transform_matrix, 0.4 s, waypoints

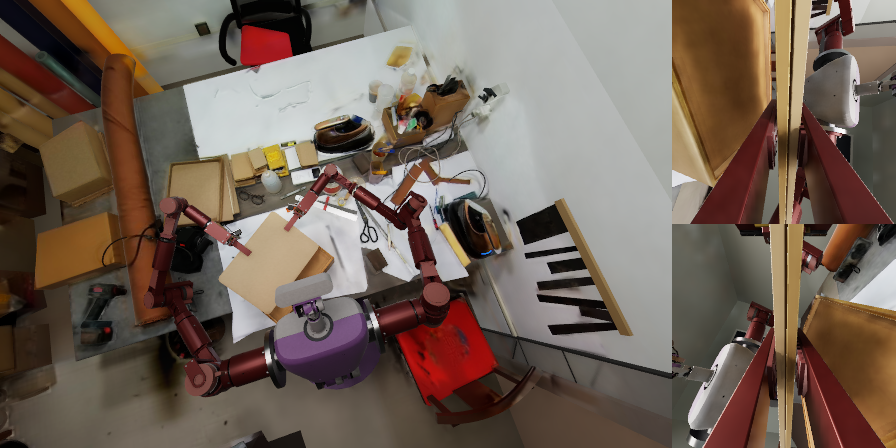R 430 29 297, -62 79 0, 22 17 -96, 11. L 379 197 316, -76 -59 -27, -21 -17 96, 10. Camera 139 -80 1417, 22 -7 -97, -29 -96 0
right matrix: 0.757 0.217 -0.617 0.430 0.592 0.173 0.787 0.029 0.278 -0.961 0.003 0.297; gripper: 0.011
left matrix: 0.612 -0.212 -0.762 0.379 -0.791 -0.172 -0.588 0.197 -0.006 0.962 -0.273 0.316; gripper: 0.010

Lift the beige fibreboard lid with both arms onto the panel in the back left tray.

right matrix: 0.755 0.202 -0.624 0.436 0.601 0.167 0.782 0.034 0.262 -0.965 0.005 0.302; gripper: 0.000
left matrix: 0.619 -0.197 -0.760 0.385 -0.785 -0.159 -0.599 0.203 -0.003 0.968 -0.253 0.319; gripper: 0.000
